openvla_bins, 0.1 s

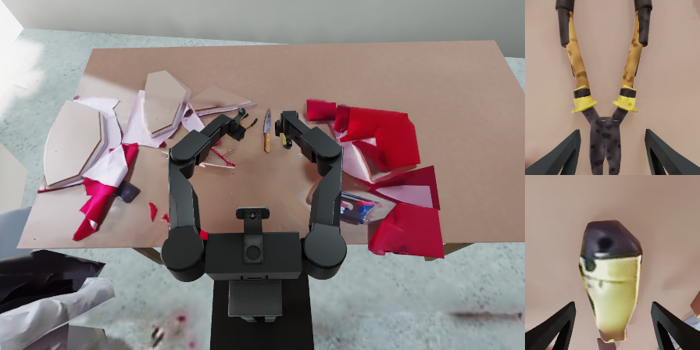R 118 -199 1433, 0 30 95, -100 3 -1, 69. L -123 -203 1451, 22 16 96, 83 49 -27, 57. Camera 1201, -2 -47 -88

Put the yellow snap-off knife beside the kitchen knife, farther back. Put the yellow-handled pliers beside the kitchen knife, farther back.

129 124 122 128 128 128 180 127 124 121 129 127 129 149
